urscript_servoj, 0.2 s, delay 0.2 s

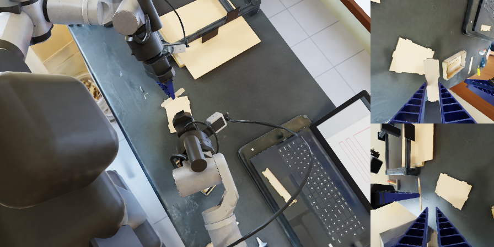R joints -42 -52 51 -129 -49 50 -6, 326 30 147, 35 66 -66, 0 -71 -71, 16. L joints -34 61 -32 -104 96 66 53, 343 116 121, 4 -64 -77, 10 -76 64, 23. Camera 159 -212 1043, 17 24 -96, 81 -59 0
servoj([-0.7336, -0.9010, 0.8897, -2.2441, -0.8516, 0.8785, -0.1120]) # right
rq_move(217) # right
servoj([-0.5940, 1.0658, -0.5547, -1.8090, 1.6810, 1.1533, 0.9179]) # left
rq_move(199) # left

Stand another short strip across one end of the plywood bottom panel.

servoj([-0.7418, -0.8733, 0.8988, -2.2401, -0.8323, 0.8985, -0.0968]) # right
rq_move(216) # right
servoj([-0.6488, 0.9959, -0.5666, -1.7325, 1.7041, 1.1765, 0.9919]) # left
rq_move(211) # left
